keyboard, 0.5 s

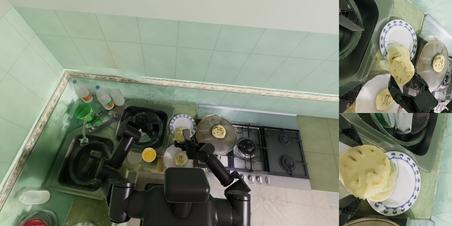R 120 1286 366, -14 84 52, 98 3 21, 97. L -53 1211 414, 61 79 3, 15 -8 -99, 103. Camera 1353, 2 91 42, 100 -2 0

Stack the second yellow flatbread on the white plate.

R> a3 f13 s100 i9 e1 x20 L> d95 f59 w7 k6 e4 j18
